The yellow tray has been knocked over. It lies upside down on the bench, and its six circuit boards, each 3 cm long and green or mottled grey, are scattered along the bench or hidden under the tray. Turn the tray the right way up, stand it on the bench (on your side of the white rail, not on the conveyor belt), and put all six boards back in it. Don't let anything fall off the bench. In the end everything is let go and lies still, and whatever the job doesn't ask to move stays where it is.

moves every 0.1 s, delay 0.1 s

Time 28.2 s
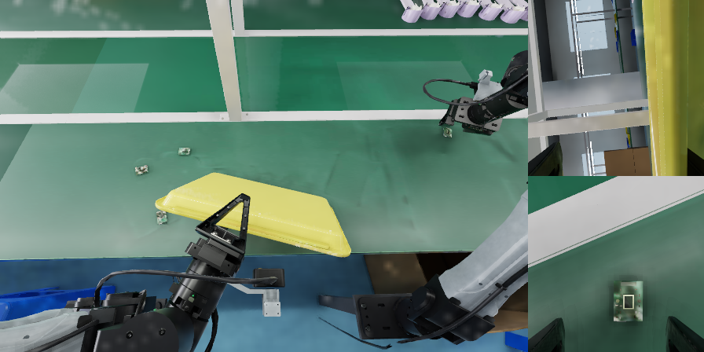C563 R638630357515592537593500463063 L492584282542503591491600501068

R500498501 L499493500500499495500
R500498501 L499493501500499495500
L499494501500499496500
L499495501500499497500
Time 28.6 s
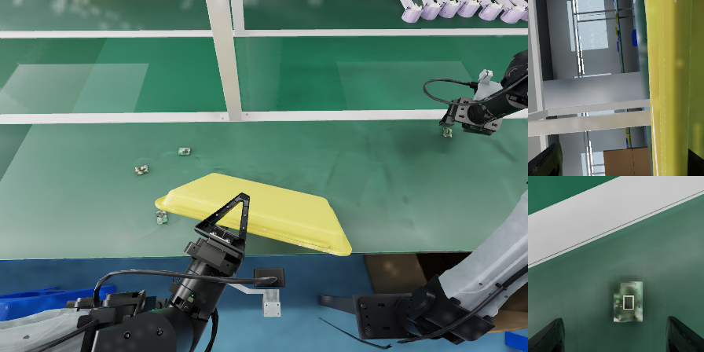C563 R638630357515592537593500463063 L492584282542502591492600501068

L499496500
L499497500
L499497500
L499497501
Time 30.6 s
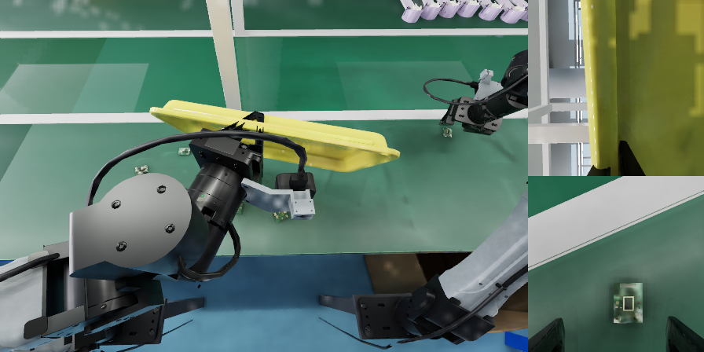C563 R638629357515591538593500462063 L498554306538504592504600494006

L507486521473501492495
L509496522471500492495
L508499521471499490495
L507504520472498488495
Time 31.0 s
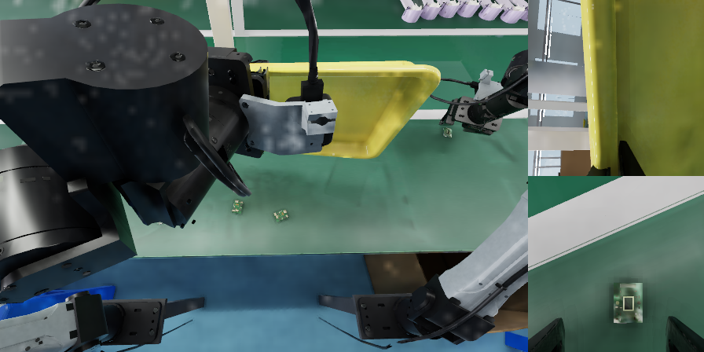C563 R638629357515591538593500462063 L500545314538522590514595471006

L506505519472496487495
L507508518473495486495
L508510517474494485495
L509514516474492484495
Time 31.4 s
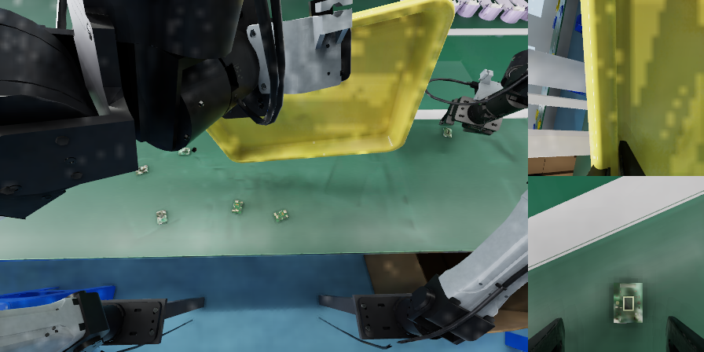C563 R638629357515591538593500462063 L502545321537538585525584452006

L509517515474491484495
L511519514475490484495
L511522513475490484495
L511526511476489484495
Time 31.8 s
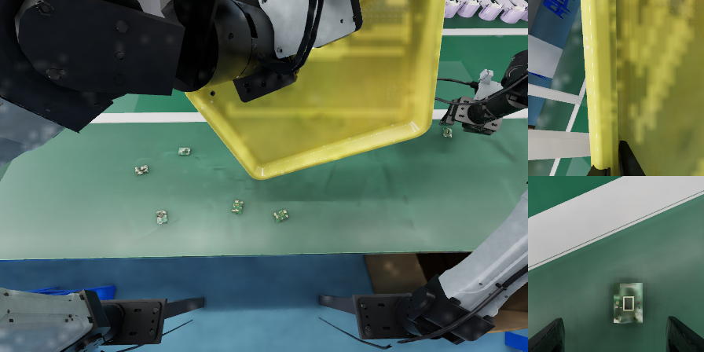C563 R638629357515591538593500462063 L505550327535553577541565436006

L512528511476488484495
L513531509476487484495
L515532508477486483495
L516535506477485483495
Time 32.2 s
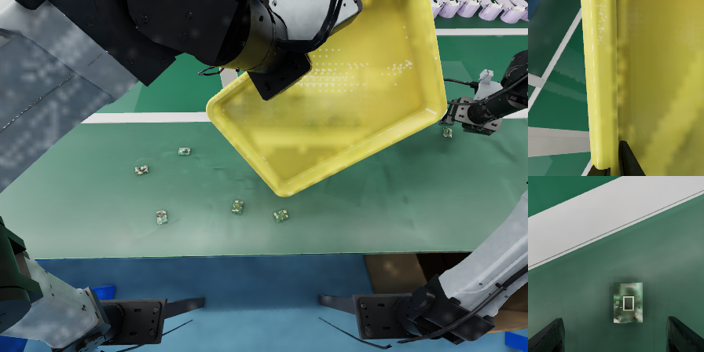C563 R638630357515591537593500462063 L509559331533565569556545431006

L516536505477484484495
L518537504478484484495
L519537503478483484495
L519538501478483484495
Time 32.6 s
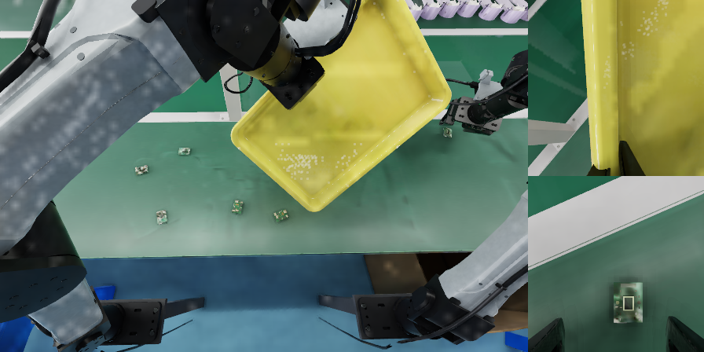C563 R638630357515591537593500462063 L513571332532574559571523433006

L521537500478482484495
L522538498479482484495
L523538496479481484495
L524540493479481484495
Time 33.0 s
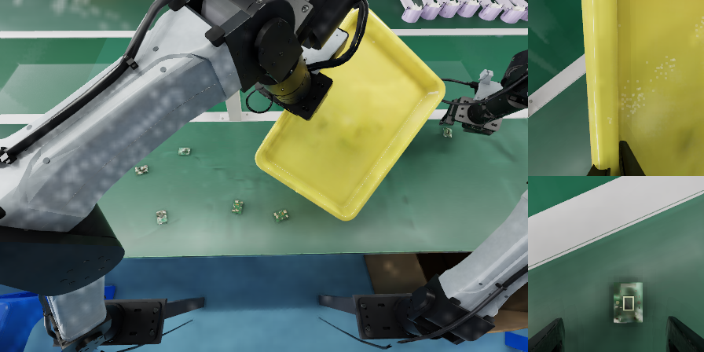C563 R638630357515591537593500462063 L518584333531581550583503444006

L525541492479481484495
L527544489479482485495
L529547487478482485495
L528548484478483485495
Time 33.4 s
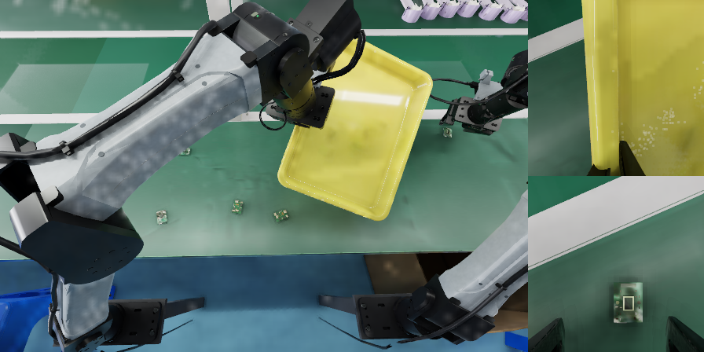C563 R638630357515591537593500462063 L523595331532585541591484462006

L526546483479483486495
L520533487484488489495
L517526488485489489495
L515523489486490489495
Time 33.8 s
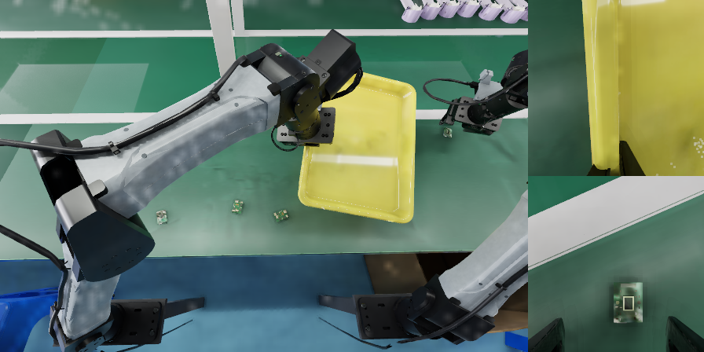C563 R638630357515591537593500462063 L528606326534588532594471480006

L512523487486491489495
L510516489489494492495
L507510490490495492495
L505503492492496492495
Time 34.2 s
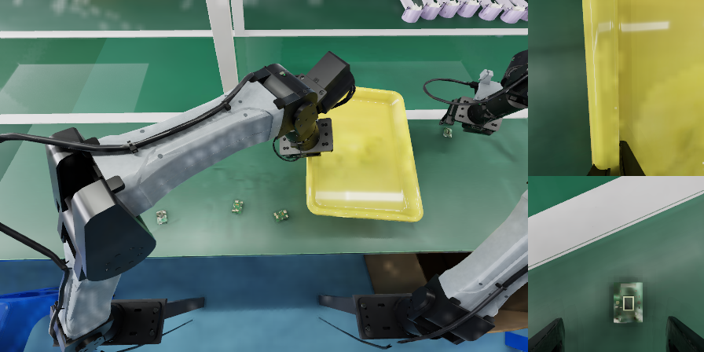C563 R638630357515591537593500462063 L529613324536590525593465491006

L503505491491497493495
L500504489492498494495
L500499491493499493495
L499497492493498492495
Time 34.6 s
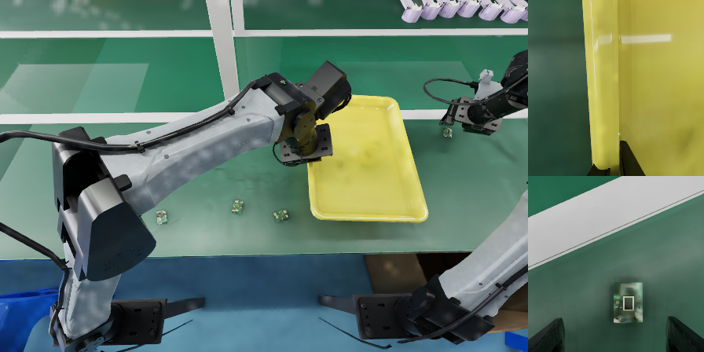C563 R638630357515591537593500462063 L529619321537591519593462497006

L498492493493498492495
L500485496496499492495
L503480497498500492495
L504479497500501492495
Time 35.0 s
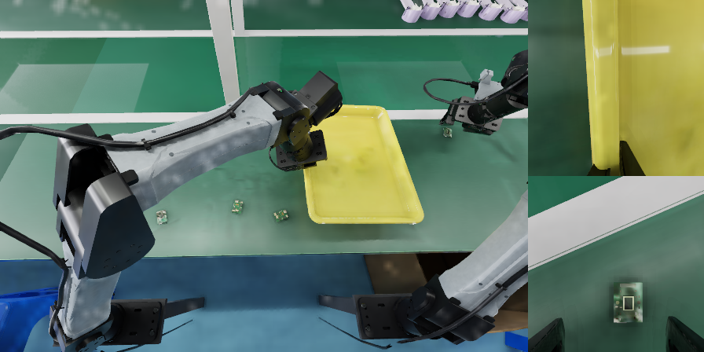C563 R638629357515591538593500462063 L528622320538591515592461502006

L504479496500501493495
L503481496500501494495
L502482497500501494495
L502482497500501494495
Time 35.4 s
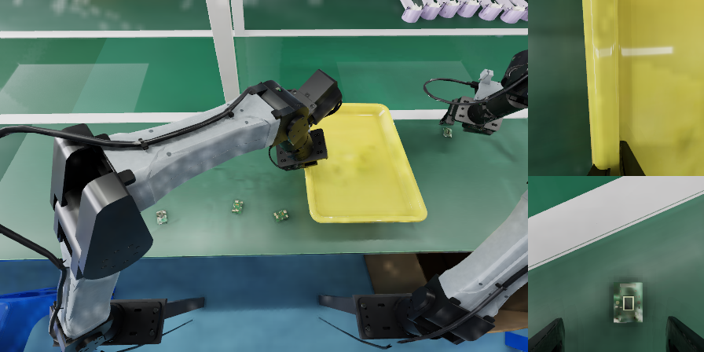C563 R638629357515591538593500462063 L528621320539591515592460502006

L502482496500501495495
L502482497500501495495
L502482496500501495495
L501482497500502495495
L502482496500502495495
L502482496500502495495
L502482496500502495495
L502482497500502495495
L501497495500502496495
L500513494500501498495
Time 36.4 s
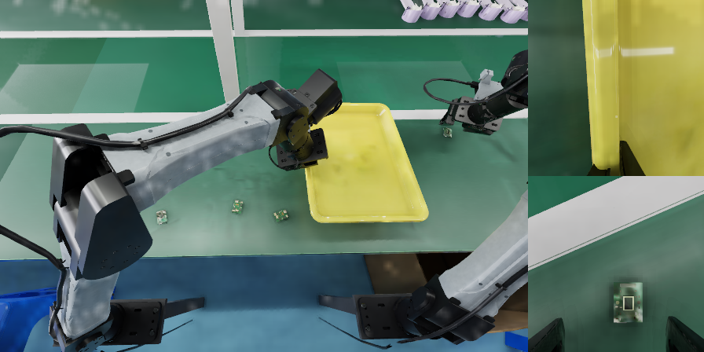C563 R638629357515591538593500462063 L529620320540590515591459502006

L499517494
L500525495500501500495
L502524497501501500495
L504524499
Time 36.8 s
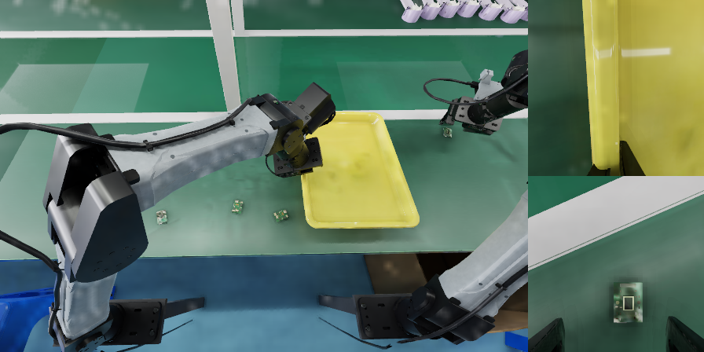C563 R638629357515591538593500462063 L527627318539591514592461503006

L504519499502501500495
L504520498
L503522497501501501495
L502525496
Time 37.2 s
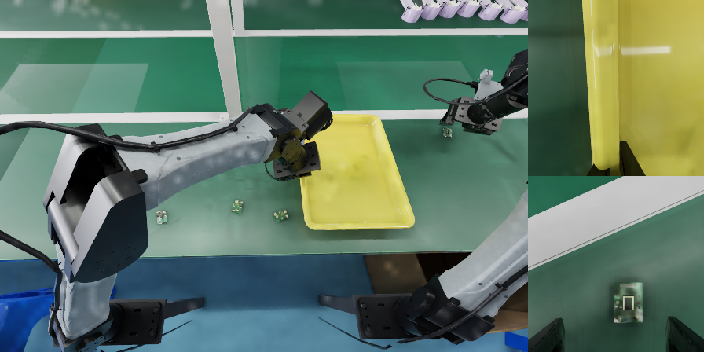C563 R638629357515591538593500462063 L527631319540590516591460502006

L501526495499501503495
L501525496499501503495
L501525496499501503495
L500526495499501503495
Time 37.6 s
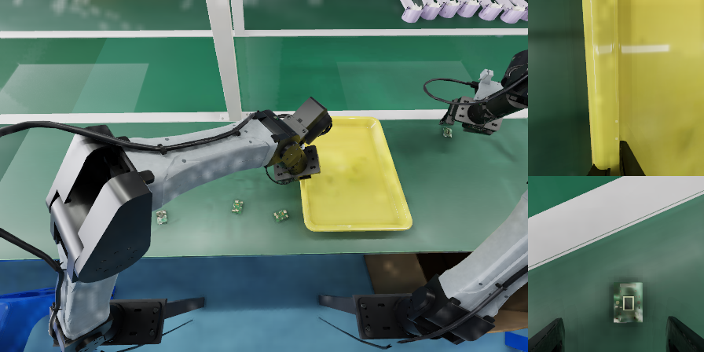C563 R638629357515591538593500462063 L527634318539591517592460502006

L499527494499501503495
L499526494498501504495
L499524494498501503495
L500521495498501503495
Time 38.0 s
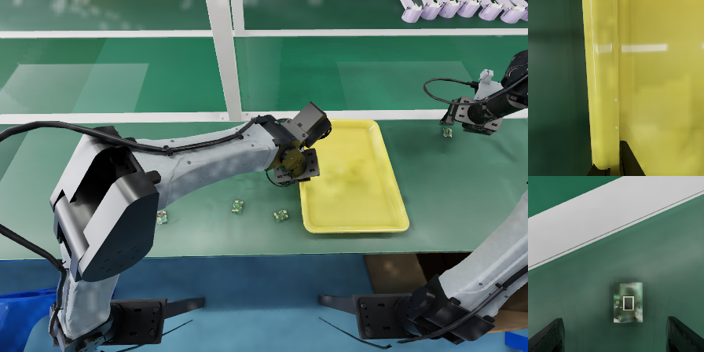C563 R638629357515591538593500462063 L527636318538591517592461502006

L500517496
L499517495499501503495
L499517495
L500517495
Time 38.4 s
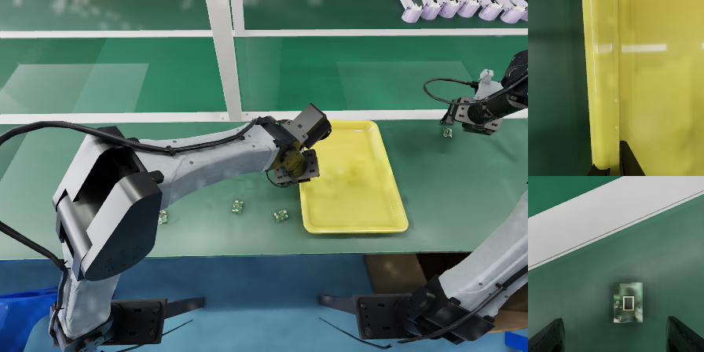C563 R638629357515591538593500462063 L527637318538591517592461502006

L499517495498501502495
L499517495498501502495
L499517495498501502495
L499517495498501502495
L499517495498501503495
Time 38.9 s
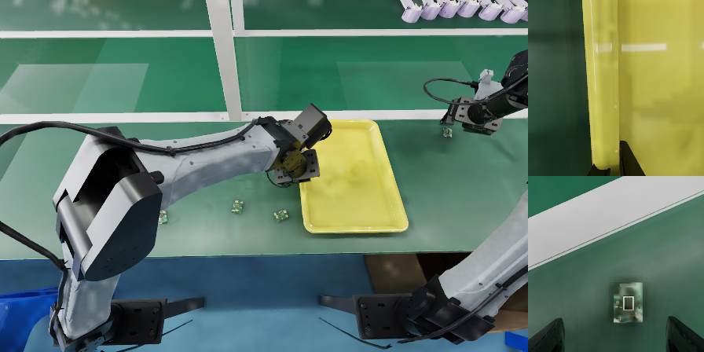C563 R638629357515591538593500462063 L527637318538591517592461501006

L499517494498501503495
L499517494498501503495
L498520495498501503495
L498523495498501503495
L498526495498501503495
L498527495498501503495
L498525494498501503495
L497523494497501503495
L497523494497501503495
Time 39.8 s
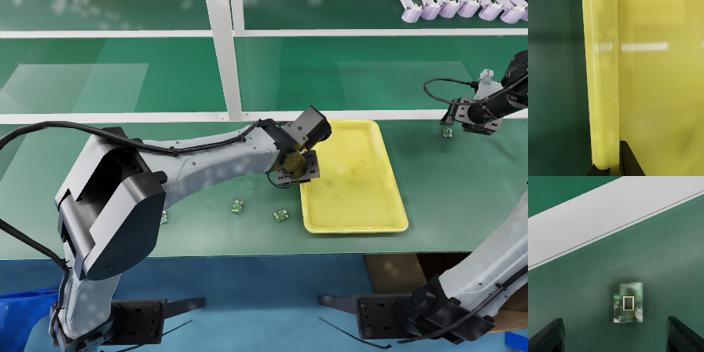C563 R638629357515591538593500462063 L528638319539590518592460501006

L496523494497500504495
L496523494497500504495
L496523494497501504495
L496522494497501504495
L496522494497501504495
L496522494497501504495
L496522494497501504495
L496522494497501504495
L496521494497500504495
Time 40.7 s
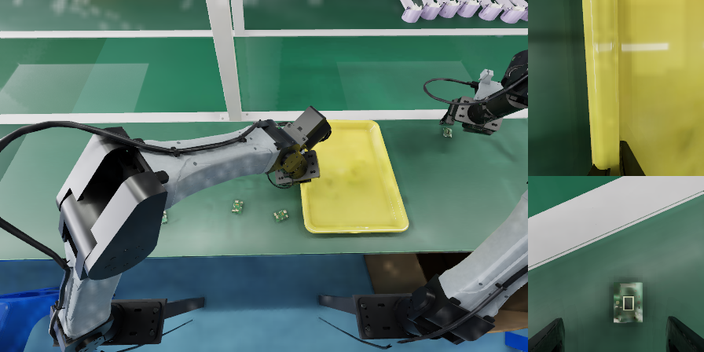C563 R638629357515591538593500462063 L528638319540590518591459501006

L494519493497500504495
L493517492497500505495
L491516492497500505495
L491516492497500505495
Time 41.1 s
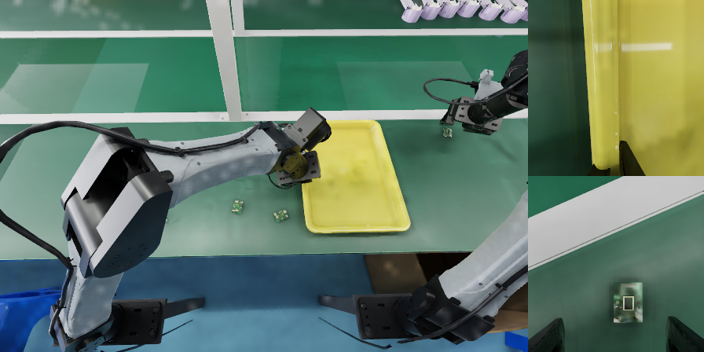C563 R638629357515591538593500462063 L529639319541589517591458501006

L492516492497500505495
L491516492497500505495
L491517492497500505495
L491516492497500505495
L491516492497500506495
L491516492497500505495
L491516492497500505495
R503510500 L491516492497500505540
R505520500500499500500 L492516492497500505540
R506526501 L485503489497500507540
R507529501 L471496486495499511518
R508531502 L463484484495499512511
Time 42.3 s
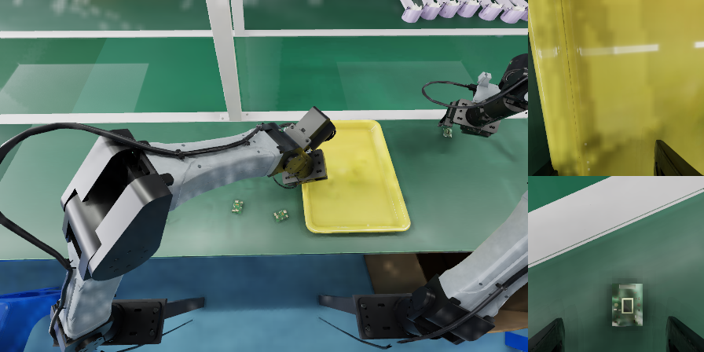C563 R639631357516591539593500462063 L533636319547586519588453498059

R506530501 L464486486495498512500
R504528500497499501500 L465474488497498511500
R502524499497499501500 L468464491498497510500
R501521499497499501500 L468457492499496510500
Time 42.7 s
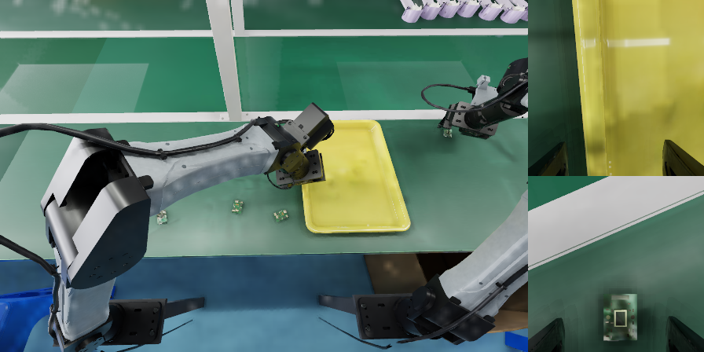C563 R640634358516590540593500463063 L527632315540590515591460501061

R501520499497499501500 L459461492500495510500
R501521498497499502500 L448470490500495510500
R501521498497499502500 L438483487499494512500
R501521498497499502500 L447494489498495511500
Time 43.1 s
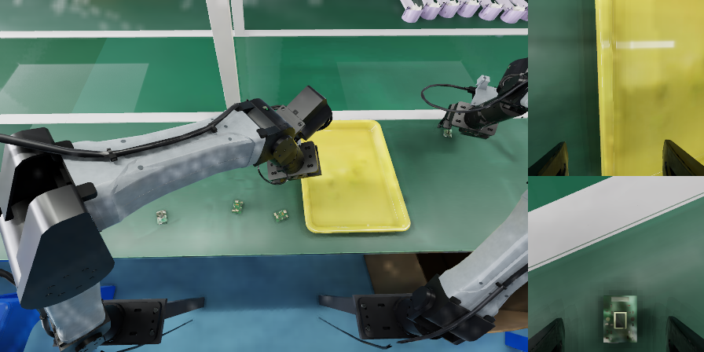C563 R640634358516590540593500463063 L519621313536591518593462503061

R501521498497499502500 L449499489499495511500
R501521498497499501500 L448500487499496511500
R500518498497499501500 L441499485500496512500
R500513499 L453493491501497509500
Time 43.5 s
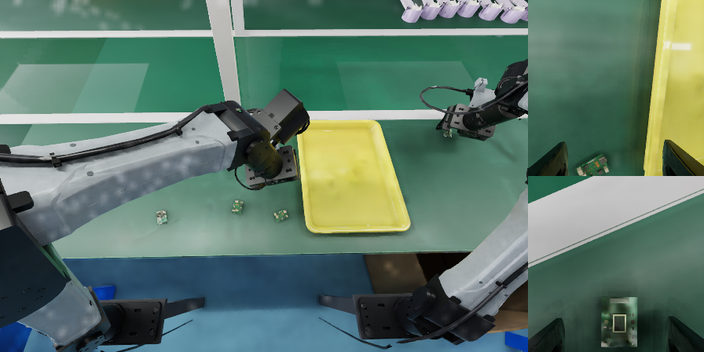C563 R640636358515591539593500463063 L507622310529594518595469508061

R500512499 L453492491501497509500
R500512499 L450496489500497510500
R500512499 L440499484500497512500
R500512499 L451498487500497510500
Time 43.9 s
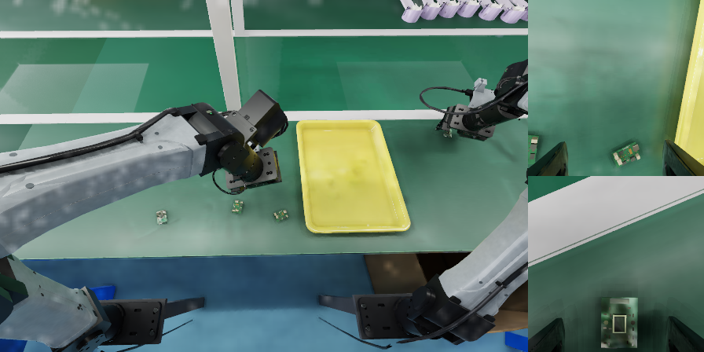C563 R640636358516591539593500464063 L496621308525595520595472511061

R500512499 L451497487500497510500
R500512499 L449498487500498511500
R500511499 L440500484499497512500
R500508499 L451499487499498511500
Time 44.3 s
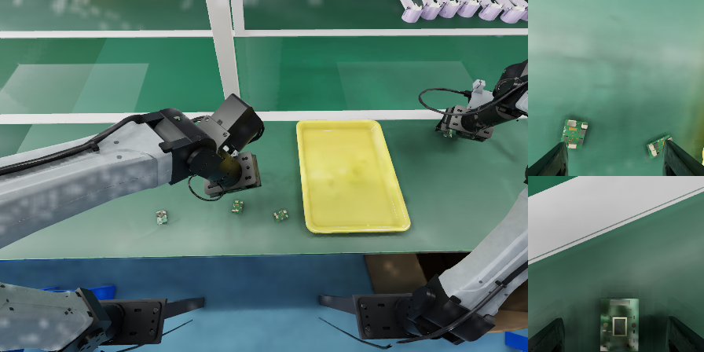C563 R640638358515591539593500464063 L486620306521595522596475514061

R500504500 L451498485499498511500
R500504499 L449500483499498511500
R500504499 L439502480498497513500
R500503499 L450500484498498511500
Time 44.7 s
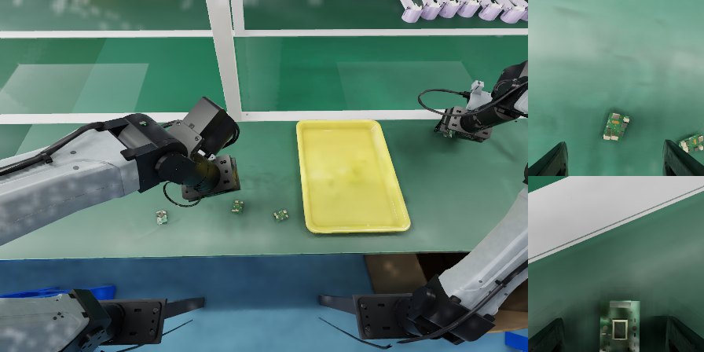C563 R640638358515591539593500464063 L473619303516596524596480518061

R500504499 L451500484498498511500
R500504499 L449502481497499512500
R500504499 L440504478497498513500
R500504499 L451502480497498512500
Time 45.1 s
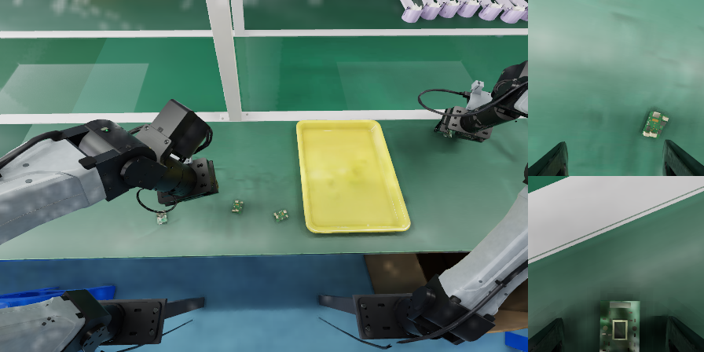C563 R640638358515591539593500464063 L462619301511596526596483521061

R500504499 L452501480497499512500
R500503499 L450503479496499512500
R500504499 L441504476496498513500
R500503499 L452503478496498512500
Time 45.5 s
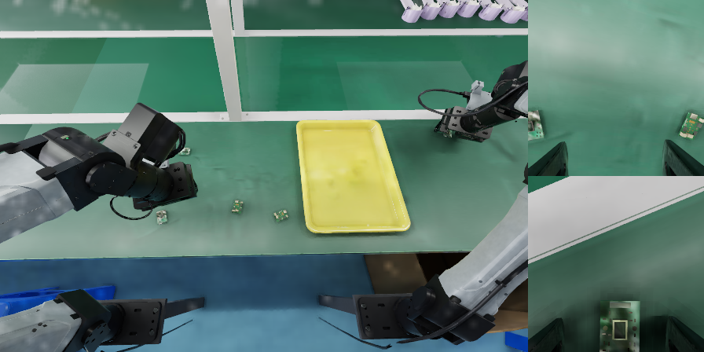C563 R640638358515591539593500464063 L450618299505596527596488525061

R500503499 L458513479496499512500
R500503499 L459524479495499512500
R500503499 L456531478494499512500
R500503499 L466520484496499510500
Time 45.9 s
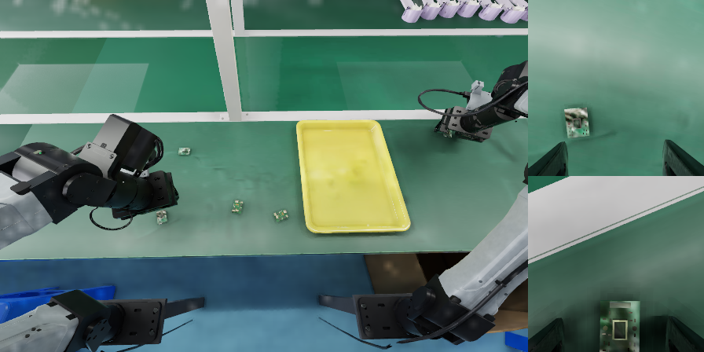C563 R640638358515591539593500464063 L440624295498597525596495528061

R500503499 L479517490499501507500
R500503499 L486517493499501506500
R500503499 L486521491498500506500
R500503499 L487519492498500506500
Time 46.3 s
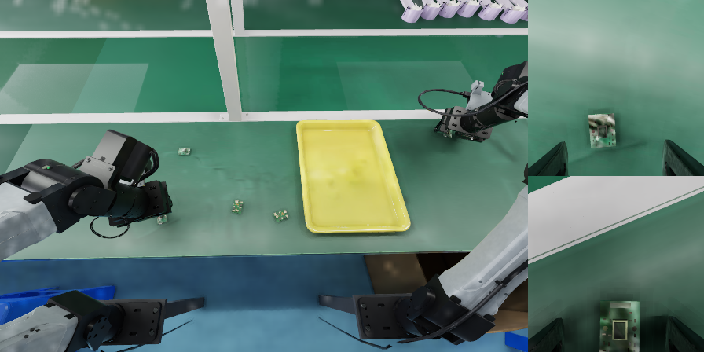C563 R640638358515591539593500464063 L437629295496596526596496528061

R500503499 L487518492497500506500
R499503498 L487516491497499506500
R499503498 L487515491496499506500
R499503498 L487514490496499507500
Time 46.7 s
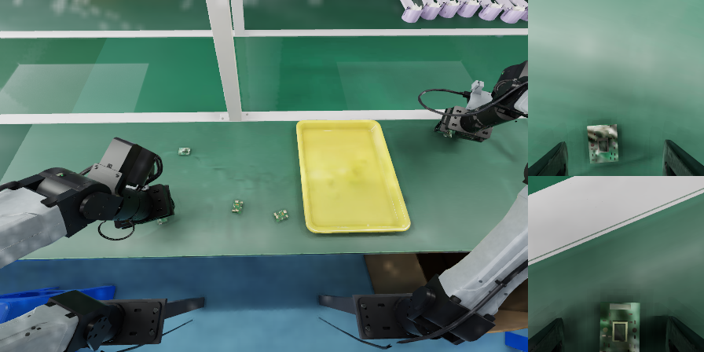C563 R640638358515591539593500464063 L437633295496596527596496528061

R499503498 L487514489496499507500
R499503498 L486514488496499506500
R499503498 L487511488496499506500
R499503498 L488508488495499506500
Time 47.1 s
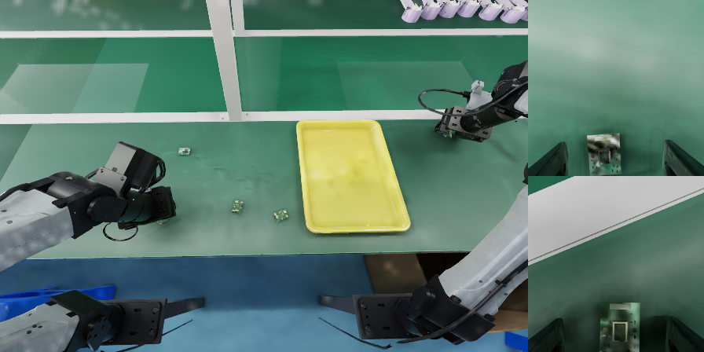C563 R640638358515591539593500464063 L437635295495596528596497528061

R499503498 L488506488495499506500
R499503498 L488505487495499506500
R499503498 L488505487495499506500
R499503498 L488505487495500506500
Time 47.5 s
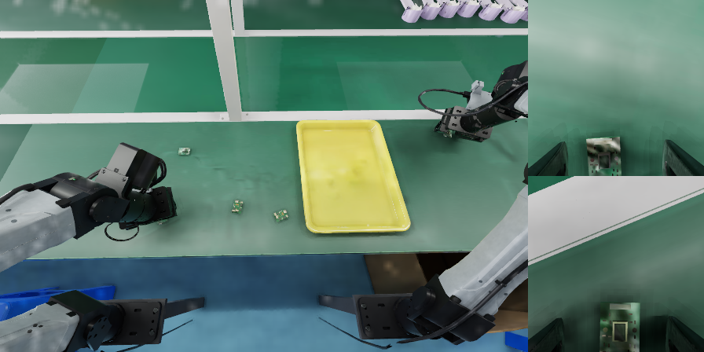C563 R640638358515591539593500464063 L437636296495596528596497528061

R499503498 L488505487495500506500
R499503498 L488505487495500506500
R499503498 L488505486495499506500
R499503499 L488505486495499506500
R499503498 L488505486495499506500
R499503498 L487505486495499506500
R499503498 L488505486495499505500
R499503498 L489505487495500505500
R499503499 L490504488495500504500
R499503498 L491503488495500504500
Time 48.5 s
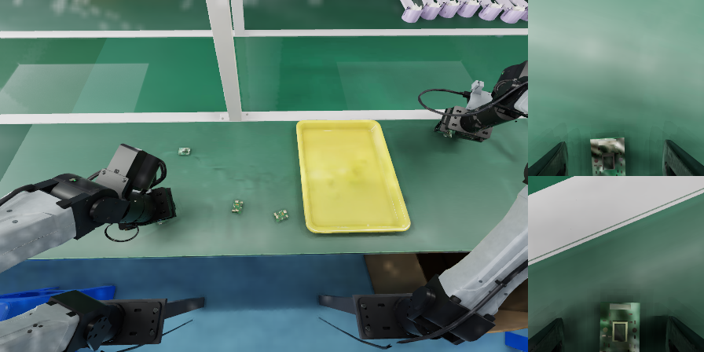C563 R640638358515591539593500464063 L436636295494596528596498528061

R499503498 L491503488495500504500
R499503498 L491503488495500504500
R499503498 L491503489496500504500
R499503498 L491503489496500504500
R499503498 L492503490496500504500
R499503498 L493502491497500503500
R499503498 L493502492497500503500
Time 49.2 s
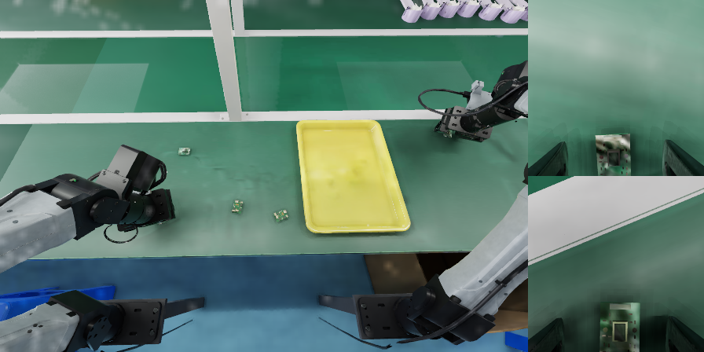C563 R640638358515591539593500464063 L435636294492596526596500529061

R499503498 L493502493497500503500
R499503498 L494502493497500503500
R499503498 L494502493497500503500
R499503498 L494502493497500503500
R499503498 L494502493497500503500
R499503499 L494502493497500503500
R499503498 L495501494498500502500
R499503498 L496501496
R499503499 L497501497
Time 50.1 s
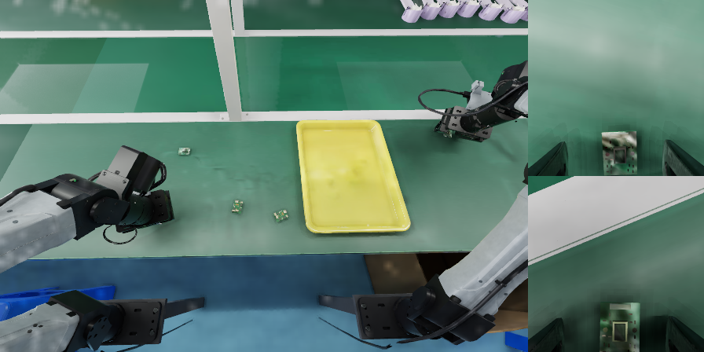C563 R640638358515591539593500464063 L434637293491596525596502529061

R499503498 L498500498
R499503498 L498500499
R499503498
R499503498
R499503498
R499503498
R499503499 L501502499
R499503498 L502505499
R499503498 L503507499
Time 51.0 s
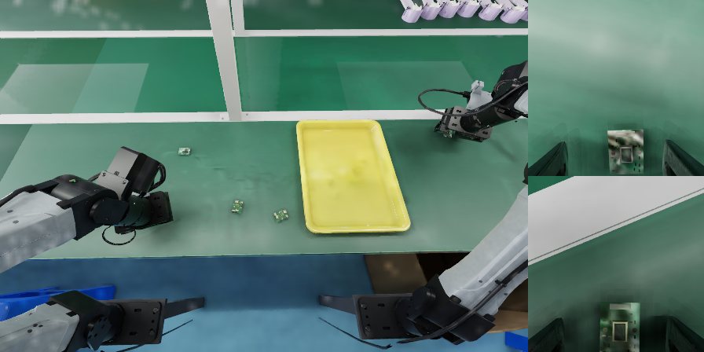C563 R640638358515591539593500464063 L434637293490597524596503529061

R499503498 L504507500
R499503498 L504505502
R499503498 L505503503
R499503498 L504502502
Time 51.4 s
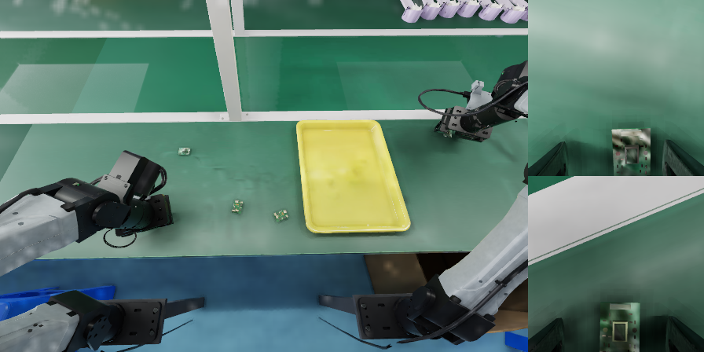C563 R640638358515591539593500464063 L433639292490597523596503528061

R499503498 L504502502
R499503498 L503502502
R499503498 L503502501
R499503498 L503502501
R499503498 L503502501
R499503498 L503502501
R499503498 L503502501
R499503498 L503501501
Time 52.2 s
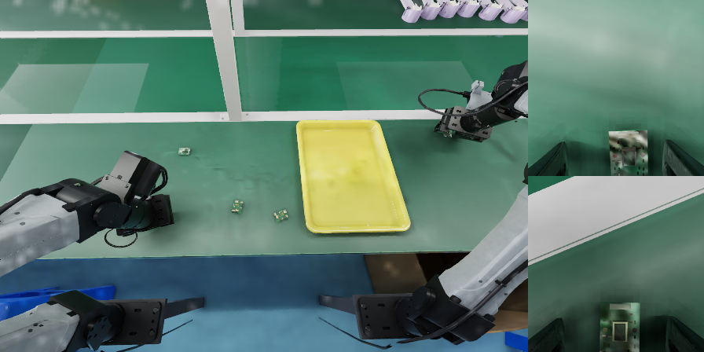C563 R640638358515591539593500464063 L434639292490597524596503528061

R499503498 L502501501
R499503498
R499503498
R499503498
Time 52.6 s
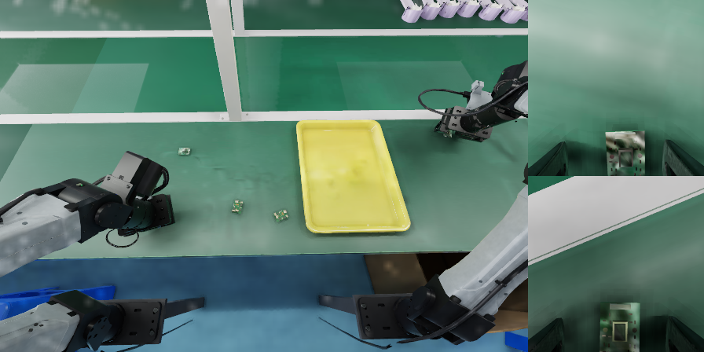C563 R640638358515591539593500464063 L434639292490597524596503529061

R500504498499500501460 L501501501500500500460
R501505498499500501460 L502500501500500500460
R500506496498501501460 L501500500500500500460
R499502494498501501476 L500500499499500500477
